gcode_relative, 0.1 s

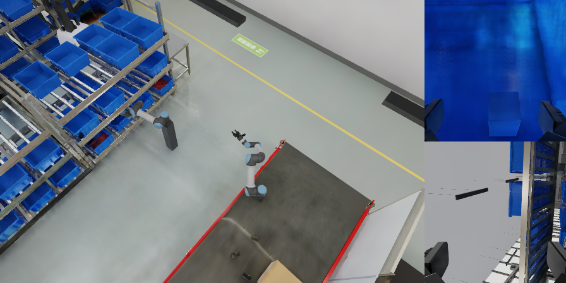R 405 -73 255, -3 91 42, -1 42 -91, 85. L -286 1681 -279, -4 55 -83, 100 7 0, 85. Camera -1248 -1064 3416, 37 31 -88, 65 -76 1

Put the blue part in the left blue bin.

T1 G91 G1 X0.0 Y0.0 Z0.0 A0.0 B0.0 C0.0 S84.9
T2 G91 G1 X0.2 Y0.6 Z-0.6 A-0.1 B-0.1 C0.1 S84.6
